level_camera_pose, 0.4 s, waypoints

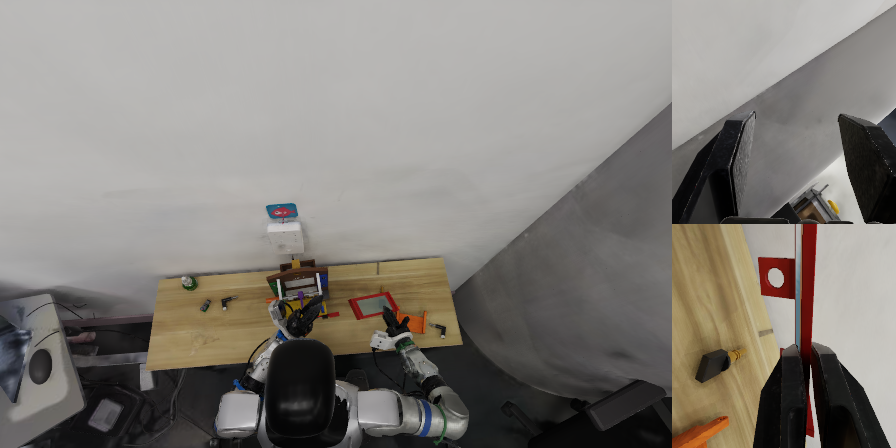R 171 1084 228, -35 30 89, 21 -90 39, 4. L -27 894 206, 66 -50 56, -6 -77 -63, 43. Camera 1205, 2 90 43, 100 -2 0
R543771307465530589521410539004 L493723302566450556494423437043

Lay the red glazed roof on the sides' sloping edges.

R528753302457505590573443538000 L491724302582459540529471409045
